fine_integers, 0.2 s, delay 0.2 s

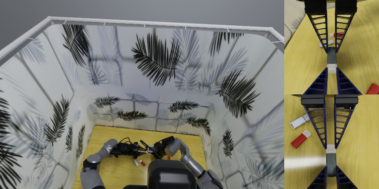R 412 -5 89, 18 52 -83, 98 -1 21, 17. L 414 40 81, 7 -93 -36, -98 1 -21, 17. Camera -49 74 1251, 68 1 -73, 3 -100 2
41173,-505,8938,-19271,-20320,-7679,1674,41406,4027,8063,14028,-16332,11806,1673

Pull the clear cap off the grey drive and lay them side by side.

41165,-473,8962,-19277,-20295,-7683,0,41481,4517,7988,14034,-16318,11809,0
